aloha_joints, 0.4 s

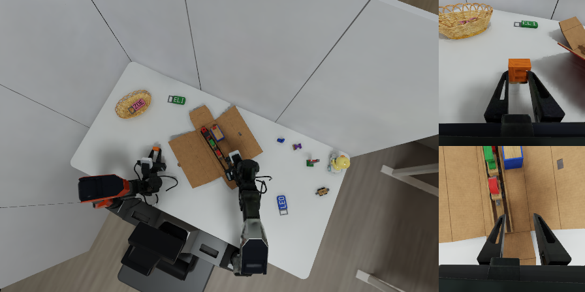R joints 24 105 -67 9 14 -18, 381 -128 92, 48 47 -73, 72 -69 3, 38. L joints -53 109 -12 -61 67 -36, 289 211 50, 92 29 -27, 31 -95 4, 25. Camera 224 -130 1103, 19 8 -98, 41 -91 0
[-0.927, 1.897, -0.210, -1.069, 1.165, -0.623, 0.27, 0.415, 1.837, -1.177, 0.162, 0.239, -0.321, 0.42]

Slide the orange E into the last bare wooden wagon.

[-0.941, 2.004, -0.180, -1.199, 1.209, -0.600, 0.16, 0.415, 1.837, -1.177, 0.162, 0.239, -0.321, 0.43]
